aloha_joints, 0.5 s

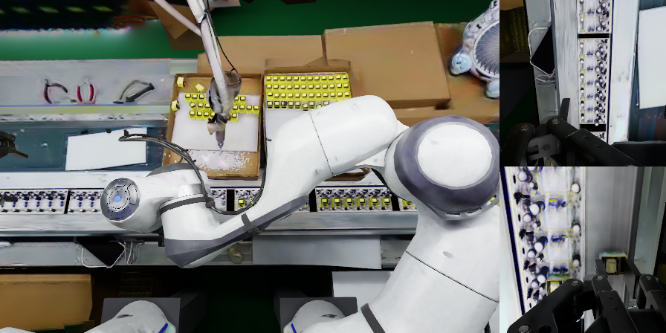R joints -29 72 78 -136 -85 111 14, 269 156 -9, 1 1 -100, -100 -1 -1, 24. L joints -23 -39 51 -148 33 118 94, 338 433 201, 0 0 -100, 100 0 0, 88. Camera 191 -54 762, 29 1 -96, 0 -100 -1
[-0.402, -0.673, 0.890, -2.586, 0.570, 2.055, 1.637, 1.00, -0.498, 1.258, 1.369, -2.373, -1.486, 1.939, 0.238, 0.27]

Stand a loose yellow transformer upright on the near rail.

[-0.402, -0.673, 0.890, -2.586, 0.570, 2.055, 1.637, 1.00, -0.501, 1.259, 1.370, -2.379, -1.480, 1.939, 0.238, 0.48]
